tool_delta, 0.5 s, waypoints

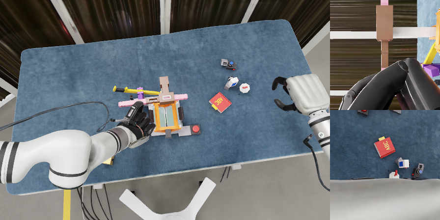R 336 583 274, -49 83 25, -22 -40 89, 27, tips -18 97 109, -35 120 134, -30 86 77, -42 86 60, -61 81 54. L -67 571 242, 13 -1 99, -1 100 1, 9, tips 8 95 105, 32 108 137, 31 83 84, 45 84 67, 61 81 58. Camera 760, 0 93 36, 100 0 0

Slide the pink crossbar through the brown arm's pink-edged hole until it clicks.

R500500500500500500505t500500499r500500500 L514500503500500500491t500500500i500500500
